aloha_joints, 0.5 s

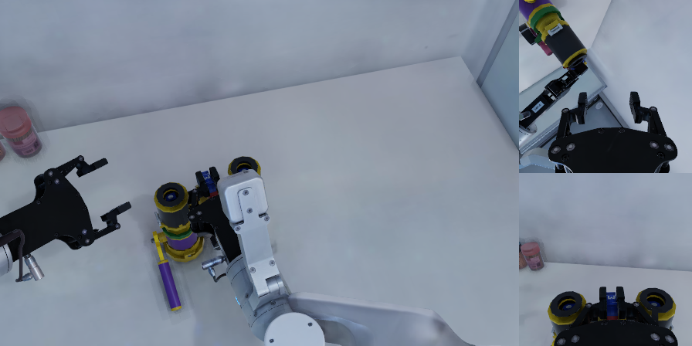R joints 50 27 -81 -95 58 -4 -55, 579 -17 153, 97 19 -12, 19 -98 -1, 12. L joints -112 54 127 -99 127 5 11, 550 104 221, 58 -70 -42, 76 28 58, 49. Camera 205 -3 744, 53 -12 -84, -21 -98 0
[-1.948, 0.950, 2.214, -1.720, 2.211, 0.082, 0.187, 0.71, 0.869, 0.466, -1.407, -1.661, 1.018, -0.068, -0.965, 0.17]

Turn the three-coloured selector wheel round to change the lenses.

[-1.948, 0.950, 2.214, -1.720, 2.211, 0.082, 0.187, 0.71, 0.977, 0.423, -1.240, -1.681, 1.419, 0.357, -1.019, 0.00]
